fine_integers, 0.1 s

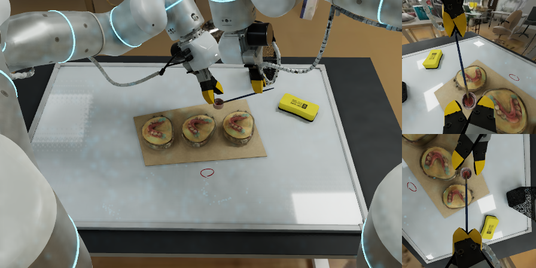R 781 -148 147, -9 -21 -97, 93 -38 0, 3. L 823 -43 74, -42 -49 -76, -76 65 0, 30. Camera 62 29 838, 64 -2 -77, -3 -100 0
78089,-14834,14720,24875,16729,-2943,330,82315,-4274,7436,10342,-22473,3814,3036

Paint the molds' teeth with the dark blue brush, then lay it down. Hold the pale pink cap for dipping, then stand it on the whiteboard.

78009,-15564,16077,24790,16824,-2946,0,82319,-4277,7441,10344,-22475,3814,0
